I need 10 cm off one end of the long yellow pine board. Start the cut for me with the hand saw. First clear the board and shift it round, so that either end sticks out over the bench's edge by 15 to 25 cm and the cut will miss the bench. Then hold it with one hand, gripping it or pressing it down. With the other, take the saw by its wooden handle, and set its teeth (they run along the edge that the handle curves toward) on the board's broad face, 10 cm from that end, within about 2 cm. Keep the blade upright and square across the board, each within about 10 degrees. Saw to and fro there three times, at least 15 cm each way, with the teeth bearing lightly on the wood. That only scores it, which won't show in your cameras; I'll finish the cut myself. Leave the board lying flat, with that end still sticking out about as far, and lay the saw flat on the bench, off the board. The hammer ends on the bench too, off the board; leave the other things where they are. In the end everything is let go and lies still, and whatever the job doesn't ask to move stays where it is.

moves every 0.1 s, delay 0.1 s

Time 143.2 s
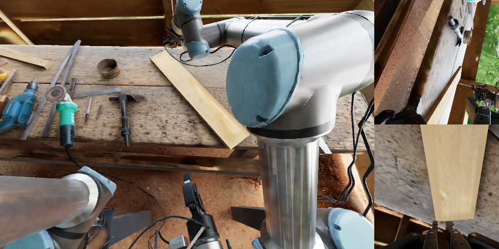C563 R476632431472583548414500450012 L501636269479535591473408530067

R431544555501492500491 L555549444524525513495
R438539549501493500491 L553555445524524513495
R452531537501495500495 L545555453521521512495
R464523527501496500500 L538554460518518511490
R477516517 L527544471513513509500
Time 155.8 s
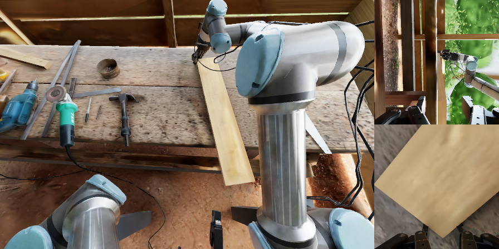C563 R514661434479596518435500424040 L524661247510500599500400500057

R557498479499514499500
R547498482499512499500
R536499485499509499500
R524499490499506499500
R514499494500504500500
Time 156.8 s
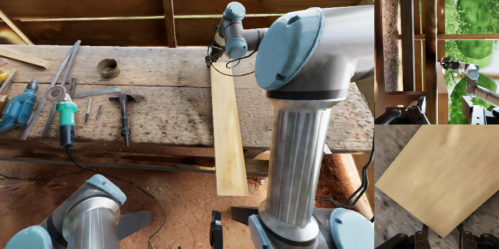C563 R530661429483597520425500434040 L524661247510500599500400500057

hold
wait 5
R499498501 L501500502
R499494501 L503500504
R497480503 L507500510
R496467505 L510500516
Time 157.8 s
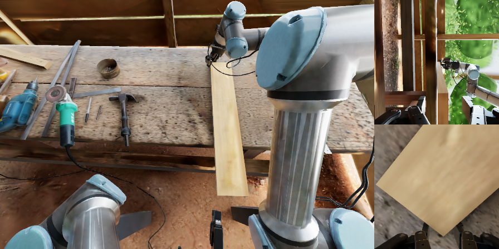C563 R530660429483597520425500434040 L524661247510500599500400500057

R505458505498504499500 L515500523500501501500
R515454503497508499500 L518500528
R540463497495517498500 L521500532500502501494
R563472492493525498500 L522499534500502500494
R583482488491531497500 L521499533500502500492
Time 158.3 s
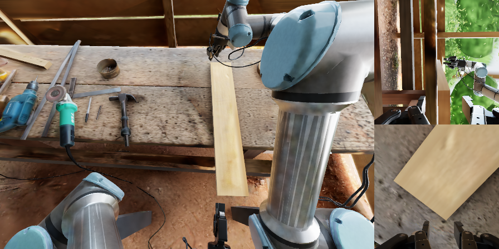C563 R535648430486597519419499441040 L529661255512500599500400500057

R595490484489536497500 L520499531
R603495481489538497500 L516499525
R606497480488540497500 L512500519
R608498479488540497505 L508500513500500500460
R608498479488540497505 L505500508500500500460
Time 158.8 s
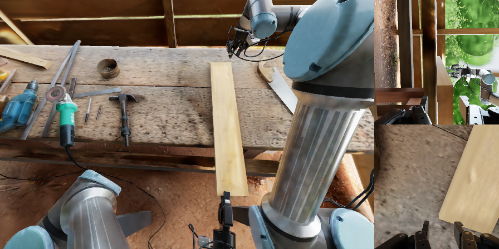C563 R562645426494599512404498472040 L534660262513500599500400500049

R601498480489538497506 L503500504500500500460
R593498482490535497506 L501500502
R574498486492528498500 L501500501500500500466
R557498489494521498500 L500500500500500500477
R537499493496514499500 L500500500500500500477
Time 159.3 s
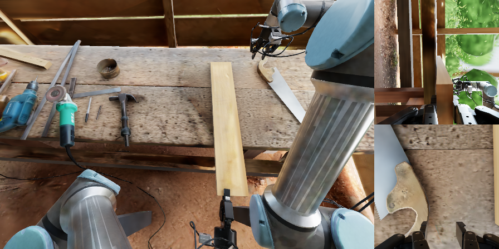C563 R592645421500600502401500512046 L535660264513500599500400500024

R522500496497508499500 L500500500500500500477
R511501498499504500500
R506501499
R503502499
R501502499
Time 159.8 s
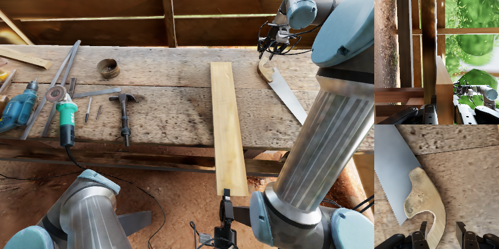C563 R598644420501600500402500519046 L535660264513500599500400500024

R500502499
R500502499
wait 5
R499503501
R499506502
R499517504
R498527507
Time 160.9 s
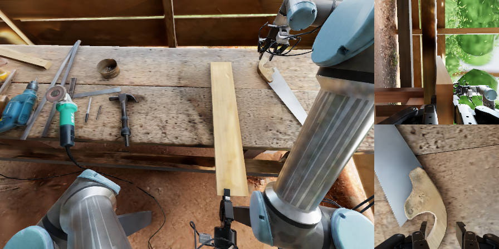C563 R598645420500600500402500519046 L535660264513500599500400500024

R498533507
R497536506
R498534504
R498532502
R499527499
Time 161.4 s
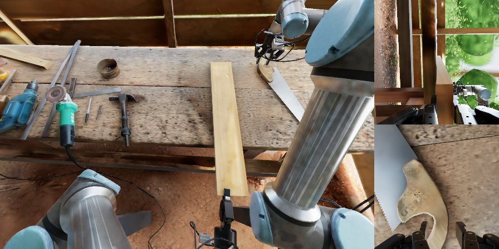C563 R598656422500600500402500519046 L535660264513500599500400500024

R499522497
R499516497
R500510497
R500506498500500500460
R500503499500500500460
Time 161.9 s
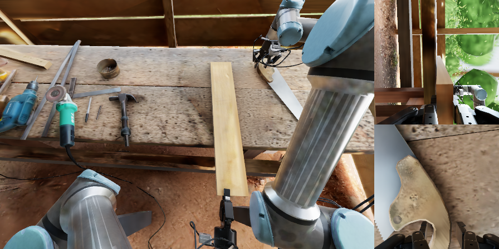C563 R598661421500600500402500519046 L535660264513500599500400500024

R500502500500500500460
hold
R500500500499500500470
R500500500499500500473
R500500500499500500473
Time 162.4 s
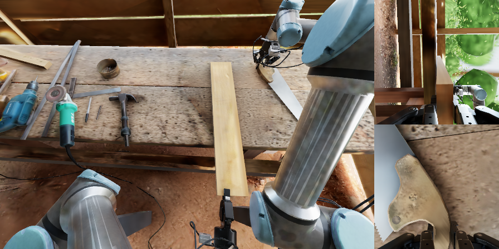C563 R598661421500600500402500519027 L535660264513500599500400500024

R500500500500500499473
hold
hold
hold
hold
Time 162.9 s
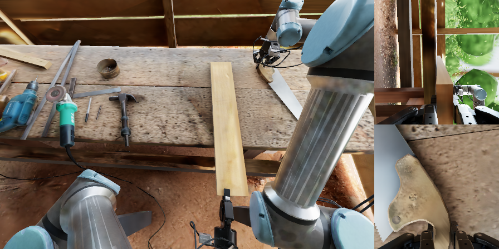C563 R598661421501600500402501519027 L535660264513500599500400500024

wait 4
R500497499499500502490
R500495499499500504490
R500487499498500509490
R500480500497500514490
R502469501495500521490
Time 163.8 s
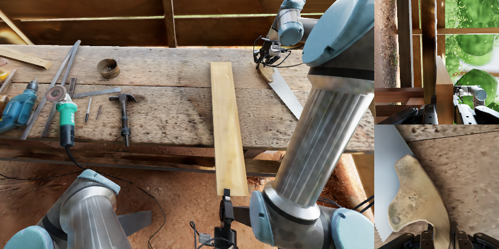C563 R598661421497600499402498519027 L535660264513500599500400500024

R504460502494500528490
R506452503492500535490
R508448503491501540490
R507445500489500543490
R505442497488500545490
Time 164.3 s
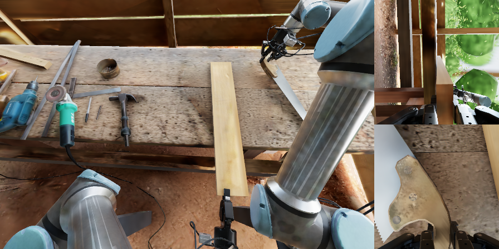C563 R599650421468594491407470520027 L535660264513500599500400500024

R497439489486498545490
R490438481485497544490
R479438470482494543490
R471438461481492541490
R460443451480489538490
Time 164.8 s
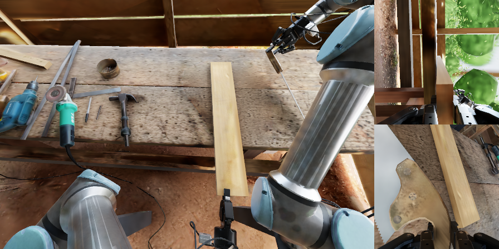C563 R596632415428564473431433526027 L535660264513500599500400500024

R453448444480486536490
R443456436481483532490
R435464430482481530490
R429471424483479526490
R426478419485478524490
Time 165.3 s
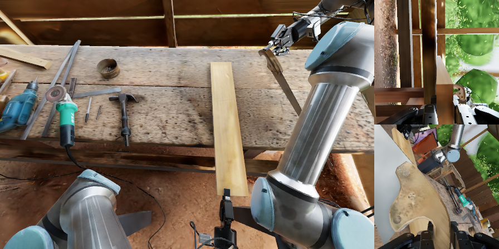C563 R582620399418532453451419531027 L535660264513500599500400500024

R425483416487477520490
R424485414489477516490
R424489413491477512490
R424492412493477509490
R425495411495477507490
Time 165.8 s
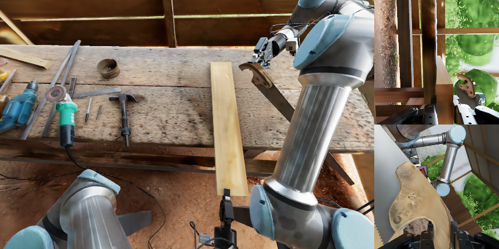C563 R558616371429507430460414532027 L535660264513500599500400500024

R426498411497477505490
R427500409498477504490
R428502409498477503490
R430503408499477503490
R431505407499477502490
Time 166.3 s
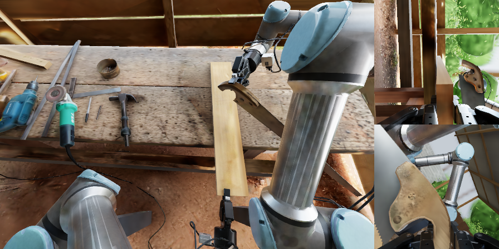C563 R538616347445502416458413526027 L535660264513500599500400500024

R433506407500477502490
R435508407500477502490
R438509409500478502490
R441510412500479501490
R445512417501480501490
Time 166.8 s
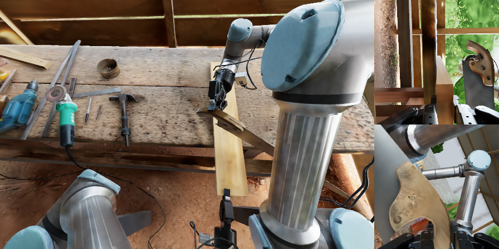C563 R516620317468500405454412515027 L535660264513500599500400500024

R449513421501481502490
R453514426501482502490
R456515430501483502490
R460516435500485502490
R462516439500486502490
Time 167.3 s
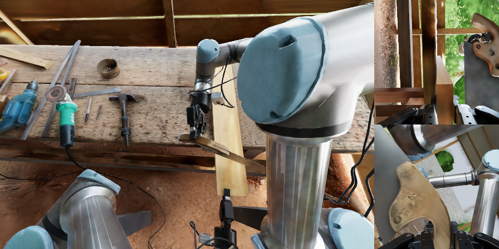C563 R503624296485500401454411506027 L535660264513500599500400500024

R470514450500488502490
R476512460500491502490
R484507473500494501490
R490504483500496501490
R495501491
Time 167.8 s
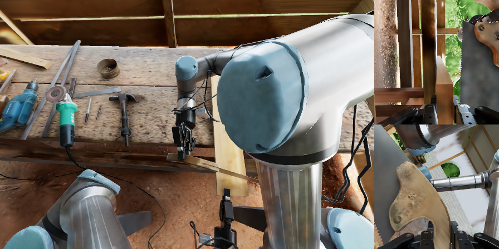C563 R494628281497501400455410501027 L535660264513500599500400500024

R497500495
R499499497
hold
hold
hold
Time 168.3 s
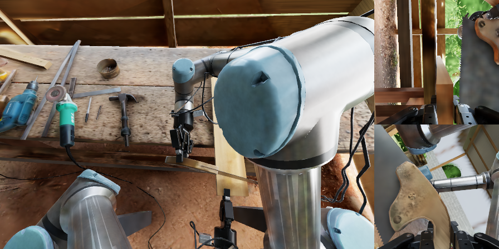C563 R493628280498500400456410500027 L535660264513500599500400500024

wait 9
R501501501499498499490
R502502501499497499490
R505504502497492498490
R508506503495488498490
R510508503493484497490
R512509504492482497490
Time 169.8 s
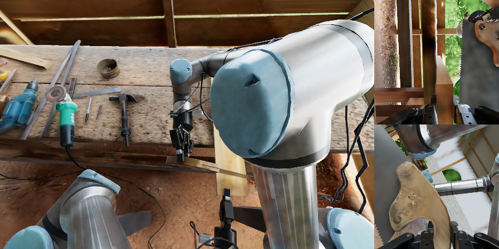C563 R495629281505498400454411500027 L535660264513500599500400500024

R511512503494485499490
R510514502495488500490
R508514501497493503490
R505512500499496505490
R503510500499498507490
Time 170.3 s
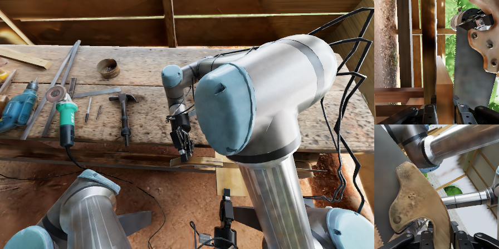C563 R498632281518492402454411498027 L535660264513500599500400500024

R501509500500499509490
R500508499500499509490
R500508499500500510490
R500507500501500508490
R500506500500500507490
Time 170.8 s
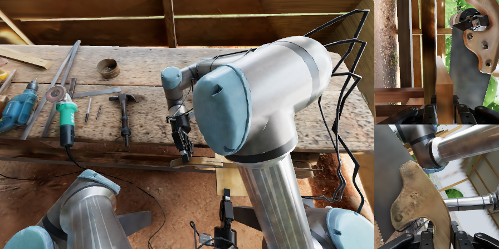C563 R498634281520494402461408498028 L535660264513500599500400500024

R500505499500500505490
R500503499500500503490
R500503499
R499503499
R499502500
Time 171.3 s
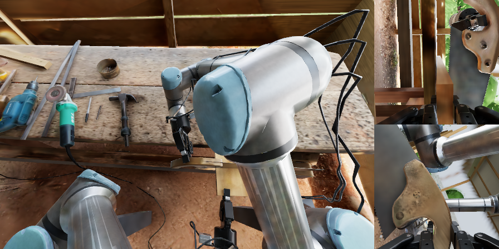C563 R498634281520494402465406498028 L535660264513500599500400500024

hold
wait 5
R491500500
R481500500
R457500501
R436499502
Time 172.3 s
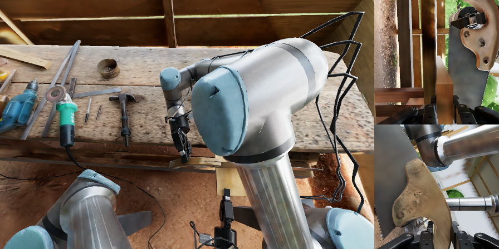C563 R496635281520495402466406498028 L535660264513500599500400500024

R415499502500500499490
R400499502
R395499502
R394499502
R413499501
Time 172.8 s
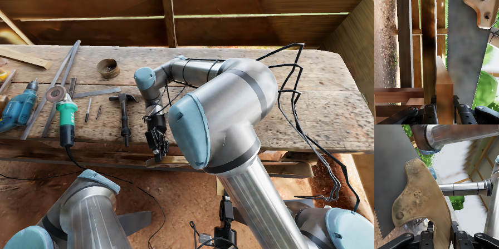C563 R471635283520495402465406498028 L535660264513500599500400500024

R431499499
R456499498
R474499498
R496499498
R513499499
